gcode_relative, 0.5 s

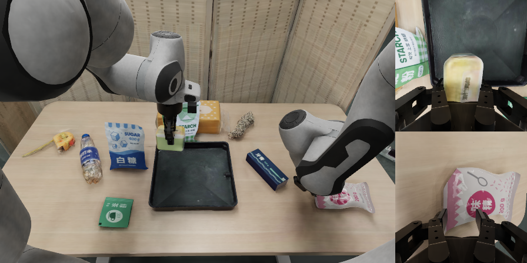R 385 -372 54, -4 -54 -84, -9 -84 54, 44. L 494 122 156, -1 1 -100, -100 -5 1, 38. Camera -73 26 722, 72 1 -69, 5 -100 3

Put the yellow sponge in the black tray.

T1 G91 G1 X1.8 Y19.4 Z28.9 A14.9 B-0.9 C3.7 S48.3
T2 G91 G1 X2.4 Y-6.7 Z-61.3 A-0.1 B0.0 C-0.3 S29.6
